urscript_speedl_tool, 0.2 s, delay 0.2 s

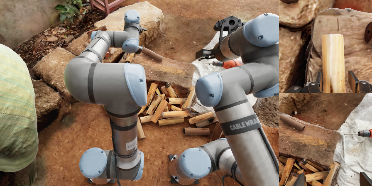R 295 524 472, 1 87 50, 100 -1 -1, 88. L -51 794 756, -6 98 18, 96 10 -25, 47. Camera 964, 0 86 50, 100 0 0

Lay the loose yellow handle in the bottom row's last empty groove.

speedl(in_tool([0.000, 0.000, 0.000, 0.00, 0.00, 0.00]), a=5) # right
rq_move(0) # right
speedl(in_tool([0.000, 0.000, 0.000, 0.00, -0.01, 0.00]), a=5) # left
rq_move(254) # left
